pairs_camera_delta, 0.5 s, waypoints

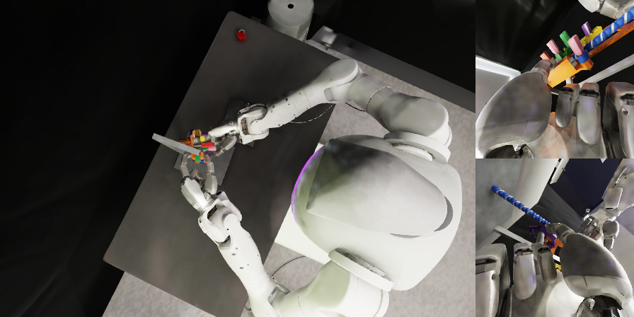R -111 -17 970, -49 83 25, 79 55 -26, 11, tips -48 -77 195, -45 -94 194, -29 -70 100, -9 -76 95, 8 -85 85. L -120 -6 806, 12 -95 29, -99 -11 4, 32, tips -47 76 195, -46 118 195, -23 78 97, -4 79 90, 17 85 83. Camera 1089, 0 -9 -100

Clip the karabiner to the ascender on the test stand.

R: position x=-4 y=-1 z=+3 rotation rx=+0.5 ry=-0.2 rz=-3.1 grip=-11 thumb thumb_x=+0 thumb_y=+0 thumb_z=+0 index index_x=+0 index_y=+0 index_z=+0 | L: position x=+0 y=+0 z=-1 rotation rx=-0.1 ry=+0.0 rz=-0.5 grip=-32 thumb thumb_x=+0 thumb_y=+0 thumb_z=+0 middle middle_x=+0 middle_y=+0 middle_z=+0
